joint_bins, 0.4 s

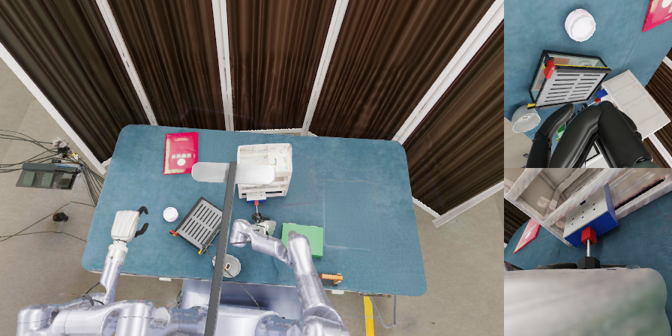R joints 83 -122 52 -53 38 87 8, 435 -42 29, 82 43 -39, 12 -78 -61, 26, tips -13 97 112, -32 116 141, -31 74 86, -43 74 67, -58 71 57. L joints 4 -68 -18 -104 90 70 15, 335 364 200, 40 -58 -70, 88 5 47, 32, tips 20 95 118, 44 118 142, 34 77 77, 47 83 63, 62 81 51. Camera 10 -39 1320, 45 3 -89, 8 -100 1

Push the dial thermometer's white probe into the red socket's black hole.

140 126 135 158 133 114 112 0 128 128 128 128 128 128 128 128 128 128 128 128 128 128 128 128 128 128 128 128 128 128 97 128 128 128 128 128 128 128 128 128 128 128 128 128 128 128
